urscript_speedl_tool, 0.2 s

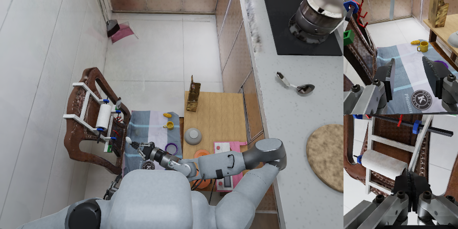R -193 995 299, -90 8 44, -41 25 -88, 4. L -221 1092 165, 24 37 90, 97 0 -26, 34. Camera 1420, 1 91 41, 100 -1 0

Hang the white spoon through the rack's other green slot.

speedl(in_tool([-0.075, 0.065, 0.055, -0.07, -0.05, -0.42]), a=5) # right
rq_move(255) # right
speedl(in_tool([0.000, 0.000, 0.000, 0.00, 0.00, 0.00]), a=5) # left
rq_move(168) # left
